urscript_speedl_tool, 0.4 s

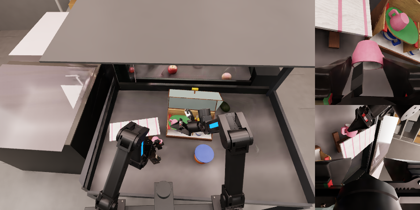R 80 914 475, -85 49 20, -52 -85 -11, 71. L -37 1058 455, 34 64 69, 86 -50 5, 50. Camera 1219, -2 82 57, 100 2 0

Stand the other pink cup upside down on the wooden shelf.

speedl(in_tool([0.002, 0.014, 0.023, -0.15, 0.15, 0.20]), a=5) # right
rq_move(35) # right
speedl(in_tool([0.069, 0.108, -0.049, -0.43, 0.01, 0.21]), a=5) # left
rq_move(143) # left
